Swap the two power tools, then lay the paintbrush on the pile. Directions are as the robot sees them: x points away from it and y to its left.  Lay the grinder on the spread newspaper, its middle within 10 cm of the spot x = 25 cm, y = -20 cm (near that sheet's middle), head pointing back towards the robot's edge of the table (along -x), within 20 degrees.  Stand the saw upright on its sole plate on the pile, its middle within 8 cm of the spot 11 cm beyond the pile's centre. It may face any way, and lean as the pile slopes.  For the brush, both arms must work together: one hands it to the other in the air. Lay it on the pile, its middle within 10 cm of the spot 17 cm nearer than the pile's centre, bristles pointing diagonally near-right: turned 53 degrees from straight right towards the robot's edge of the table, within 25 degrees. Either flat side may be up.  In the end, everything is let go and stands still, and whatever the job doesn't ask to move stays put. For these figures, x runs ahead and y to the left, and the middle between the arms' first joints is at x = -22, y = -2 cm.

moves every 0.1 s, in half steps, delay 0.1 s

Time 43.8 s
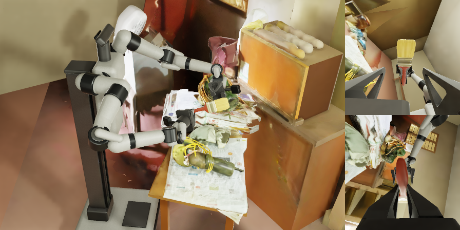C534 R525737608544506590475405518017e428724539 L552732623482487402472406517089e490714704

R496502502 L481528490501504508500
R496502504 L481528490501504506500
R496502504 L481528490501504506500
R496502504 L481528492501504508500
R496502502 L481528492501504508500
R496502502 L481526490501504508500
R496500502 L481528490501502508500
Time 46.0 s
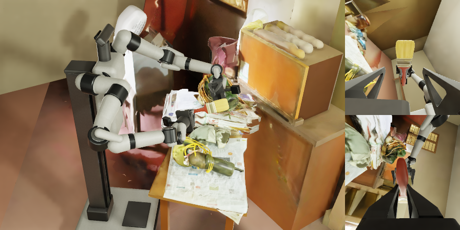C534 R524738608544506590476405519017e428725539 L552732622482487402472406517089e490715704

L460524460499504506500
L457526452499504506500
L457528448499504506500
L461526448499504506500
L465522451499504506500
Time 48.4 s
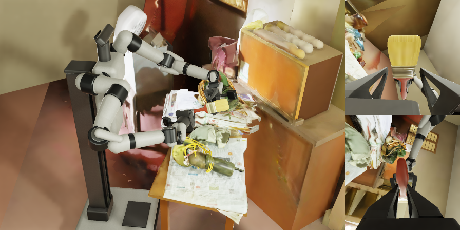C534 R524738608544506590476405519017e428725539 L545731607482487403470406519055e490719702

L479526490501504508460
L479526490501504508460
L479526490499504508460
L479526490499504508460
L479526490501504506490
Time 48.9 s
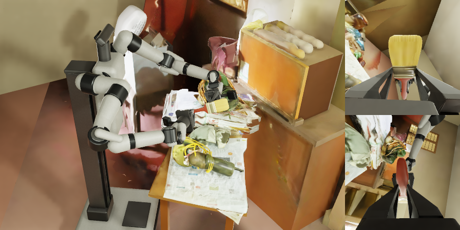C534 R524738608544506590476405519017e428725539 L546731607482487403470406518053e490719702

L479524490501504506490
L479524490501504508490
L479526492501504508490
L479526492501504508490
L479526492501504508490
L479526492501504508490
L479528492501504508490
L481528492499504508490
L481522492501504506490
L481520492501504506490
L483520492501504506490
L483520492501504506490
L481520490501504506490
L481520490501504506490
L481520492501504506490
L483520492501504506490
L483520492501504506490
L481520492501504506490
R500500500500500500530 L481520490501504506490
R502500500500500500530 L481520492501504506490
R500500500500500500525 L483520492501504506490
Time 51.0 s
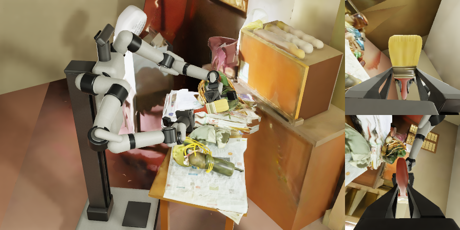C534 R524738608543507590476405519039e427725539 L545732607481487403471406518053e490719702

R500500500500500500506 L485514493
L485514493
L485514493
L487514493
L487514493
L485514493
R500500498 L488516497
R498500496 L488516501
R490498483e484520504 L490518523
R485496467e476524502 L492520543502504504490
R475502450 L484524564512508499490
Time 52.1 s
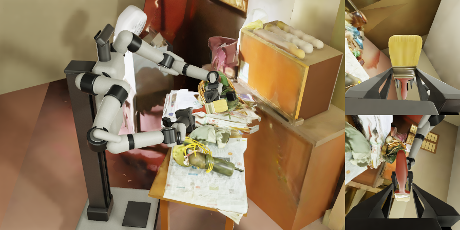C534 R523736604544507589474406520044e425726540 L544733610480487403472406518053e489718704

R464508441 L475520571518514496490
R463504435e461532508 L458508564525520489490
R465504435e466548518 L447506554531524487490
R475508452 L439506550533528489490
R485506467 L441510552533526489490
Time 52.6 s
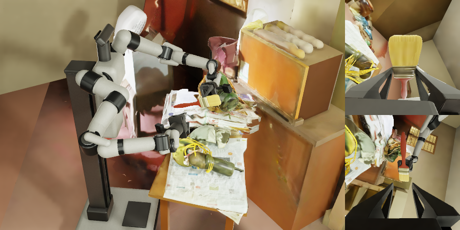C534 R515737590544507590476405520044e418732541 L536734625464512407464407502053e487708712

R491500487e498534516 L441510554533526489490
R497496494e502540520 L439510554533526489490
L441508554535526488490e480426518
R500496500 L441508554535526488490e477422514
Re506528516 L445504556535526488490
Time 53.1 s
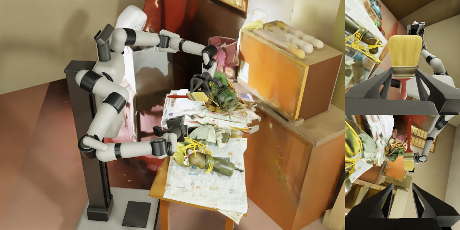C534 R514736588544507590476405519044e417739544 L523735639449543426451414484053e483693718

Re508536521 L445502556533526487490
R502496498 L441506556533524489490
R502494498 L439508558533524491490
Re509520513 L444506560533524491490e460426498
Re510524517 L444506560533524489490e455422492
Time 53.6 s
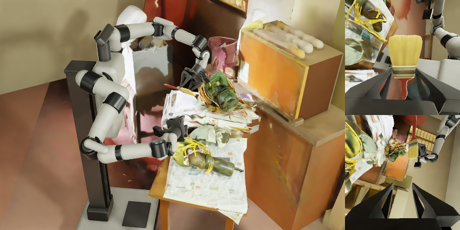C534 R514737588543508590477405519044e418743547 L511734653443568454436428474053e476677720

R502496498 L447500558533526487490
R502496498 L449500557531526487490
L458518560525528485490
L466528564519530486490
L479538568511534485490e453476517
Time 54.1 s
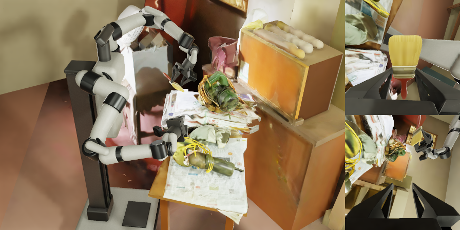C534 R514737588543507590476405519044e419745549 L502735666449585486418447477053e465663720

Re505510508 L485542570507536485490e452480521
Re505512508 L491540569506534481490
R500496500 L491542567506536481490
R500496500 L485548570504536483490
L485548570504536483490
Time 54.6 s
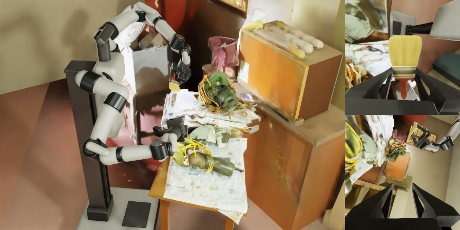C534 R514737588543507590476405519044e420747550 L502743682464593506407464505053e454660726

L487546568504534483490
L486544566504534483490
L484544566504536483490
L484546566503536486490
L484546564503536486490
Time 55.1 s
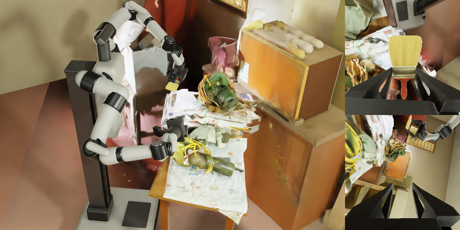C534 R514737588543507590476405519044e420747550 L502751699487597520408481535053e440661733

L484546564502534484490
L482548560502534484490
L484548558502534484490
L485562550500532484490
L488574541498530482490
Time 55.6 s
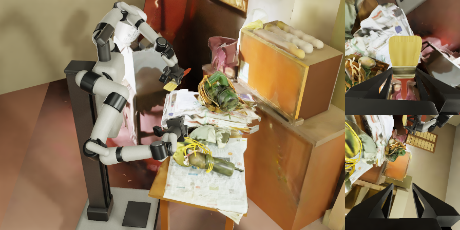C534 R514737588543507590476405519044e420747550 L503760713514596524423495563053e430664737

L489594533498526484490
L489608529496522484490e526534520
L488614525497522486490e540540520
L482616524495518488490
L481602516495514494490
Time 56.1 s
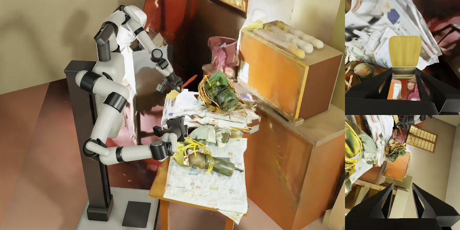C534 R514737588543507590476405519044e420747550 L507780721539590518439511579053e433671740

L483586508498510498490
L481570496498506502490e535538511
L480560496499502506490e525538512
L474556501497498508490
L472554503499498508490
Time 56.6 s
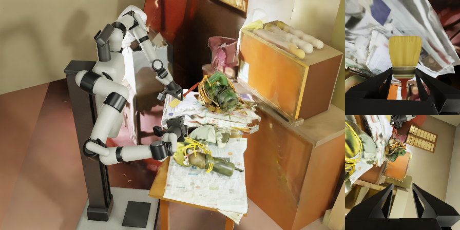C534 R514737588543507590476405519044e420747550 L508793722542589515444513582053e442678742

L484540502
L487528489
L485520489
L485518489
L485516489
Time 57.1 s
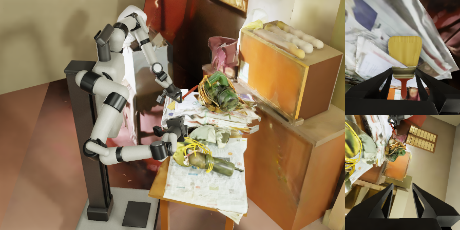C534 R514737588543507590476405519044e420747550 L508797724542589517443511581053e445680742

L483516490
L483516490
L485516489
L483516490
L483516490
L483516490
L483516490
L483516490
L485516489
L483516490
L483516490496500504523
L483514490496500504523
L483514490496500504521
L479512492
L475504492
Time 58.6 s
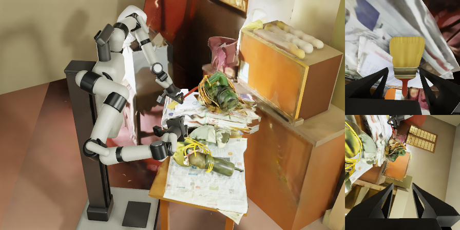C534 R514737588543507590476405519044e420747550 L509797723542589516443512582074e444679742

L471496493
L463476490
L451462493499500506500
L447438493499498506500e406468507
L451420491499498506500e388468503
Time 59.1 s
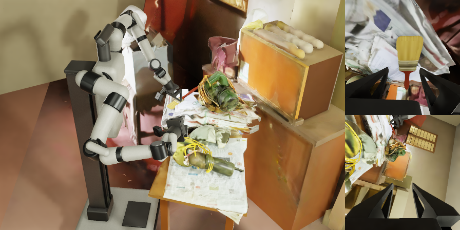C534 R514737588543507590476405519044e420747550 L505786720542589514445513583074e434675742

L455412492498496504500
L453416495498496504500
L467436495
L477458494
L478490496499496506500
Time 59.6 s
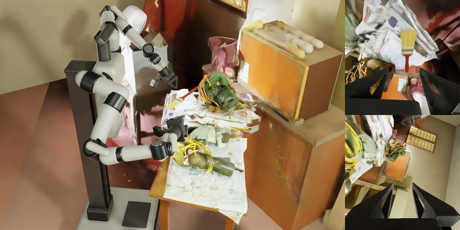C534 R514737588543507590476405519044e420747550 L500766719544589516445512583074e412670741

L477508490497496506500
L481514492497498506500
L481516490495498507500
L481516492495498507500
L481516492497498506500
L483514492497498506500
L481516492497498506500
L481514492495498507500
L481516490495498507500
L483514492497498506500
L483514492497498506500
L483514492497500506500
